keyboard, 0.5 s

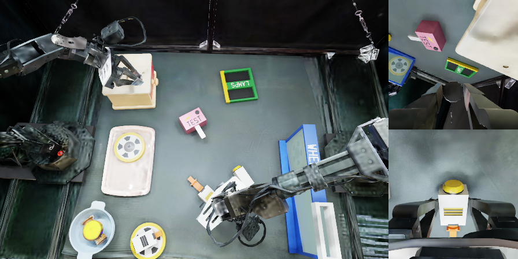R 49 759 69, -14 98 12, -69 -1 -73, 40. L -165 610 394, 76 65 2, -29 31 90, 23. Camera 784, -1 93 36, 100 1 0

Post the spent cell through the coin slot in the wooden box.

R> x40 L> a24 f3 w39 i16 e10 l6 x23
